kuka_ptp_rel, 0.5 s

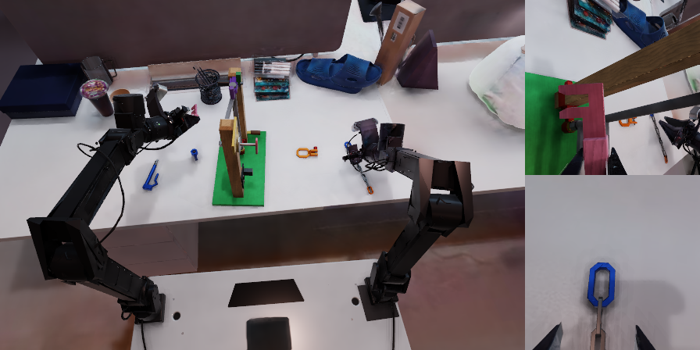R joints -12 96 51 0 -17 -16, 427 -331 44, 69 15 -71, 21 -98 -1, 42. L joints -6 88 73 -19 36 -34, 428 160 235, 59 -65 -47, -13 -65 75, 13. Camera -145 8 863, 52 -3 -85, -8 -100 -2

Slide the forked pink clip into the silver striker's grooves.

R: GRIP(42.5)
L: PTP_REL {A1 -2.10, A2 -21.81, A3 -23.27, A4 24.91, A5 15.56, A6 -36.80}
L: GRIP(0.0)
